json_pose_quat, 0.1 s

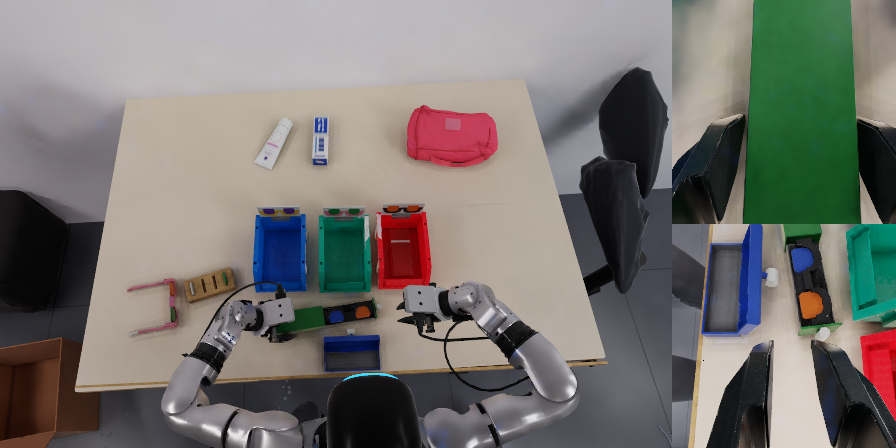R 237 -96 125, -3 71 -70, 100 4 0, 21. L 242 142 13, 10 -65 -76, -99 -17 1, 58. Camera 33 38 1035, 41 0 -91, 0 -100 0
{"right": {"position": [0.237, -0.096, 0.125], "rotation": [0.279, -0.638, -0.666, -0.266], "gripper": 0.021}, "left": {"position": [0.242, 0.142, 0.013], "rotation": [0.228, 0.717, -0.603, 0.264], "gripper": 0.058}}

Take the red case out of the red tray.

{"right": {"rotation": [0.279, -0.638, -0.667, -0.266], "gripper": 0.026}, "left": {"position": [0.242, 0.142, 0.015], "rotation": [0.229, 0.717, -0.604, 0.263], "gripper": 0.059}}
